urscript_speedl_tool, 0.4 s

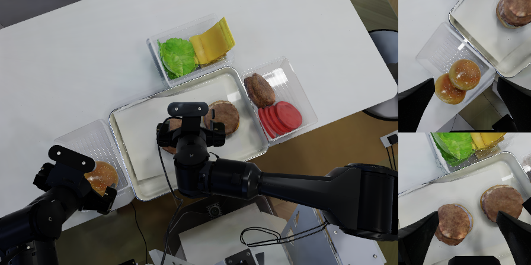R -24 656 134, -6 85 53, 100 6 2, 95. L -239 614 6, -2 95 30, 92 13 -37, 99. Camera 756, 0 98 17, 100 0 0

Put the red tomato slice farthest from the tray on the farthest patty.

speedl(in_tool([0.059, 0.119, -0.016, -0.07, -0.38, 0.60]), a=5) # right
rq_move(13) # right
speedl(in_tool([-0.011, -0.021, 0.036, -0.10, -0.17, 0.65]), a=5) # left
rq_move(0) # left
